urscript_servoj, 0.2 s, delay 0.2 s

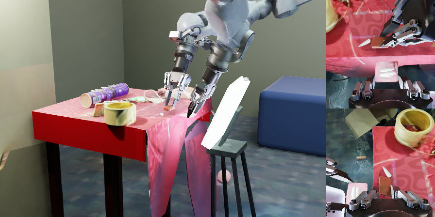R joints 4 72 -53 58 26 -27 -56, 567 61 26, 2 53 -85, 100 -4 0, 24. L joints -15 -60 82 -101 -132 0 -63, 486 58 8, 43 -2 -90, -3 -100 0, 50. Camera -10 1180 347, 46 -85 -26, -88 -47 0
servoj([0.0743, 1.2623, -0.9226, 1.0168, 0.4540, -0.4681, -0.9785]) # right
rq_move(188) # right
servoj([-0.2679, -1.0470, 1.4347, -1.7606, -2.3074, 0.0067, -1.0923]) # left
rq_move(114) # left

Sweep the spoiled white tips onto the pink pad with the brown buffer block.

servoj([0.1105, 1.4334, -0.9322, 0.7704, 0.4451, -0.4027, -1.0221]) # right
rq_move(227) # right
servoj([-0.2832, -0.9528, 1.4599, -1.7975, -2.2779, 0.0342, -1.0485]) # left
rq_move(154) # left
